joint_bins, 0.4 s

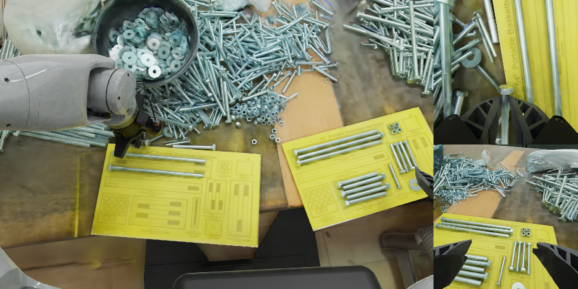R joints -130 -76 151 -121 10 28 71, 253 -415 155, 77 29 -57, 35 -94 -1, 79. L joints 157 53 -119 -99 -40 17 -37, 377 205 38, -2 -6 -100, -96 29 1, 9. Camera 93 33 804, 33 -1 -94, -4 -100 0

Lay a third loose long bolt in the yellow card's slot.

128 128 128 128 128 128 128 255 138 149 103 109 104 164 145 0
